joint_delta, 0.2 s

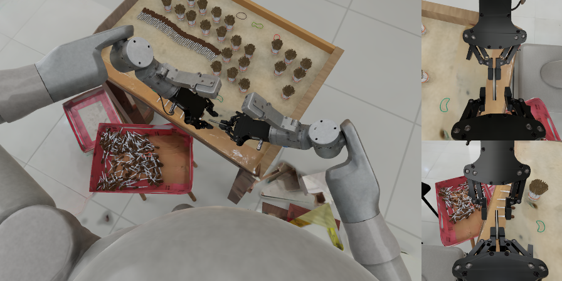R joints 38 19 -50 -90 17 29 55, 382 125 89, -5 88 -47, 100 6 0, 5. L joints -87 71 101 -105 -48 17 -54, 378 167 98, 5 -68 -73, -100 -7 0, 30. Camera 114 41 791, 29 13 -95, 42 -91 0

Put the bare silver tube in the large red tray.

R500500500500500500500495 L488526497507508489465499
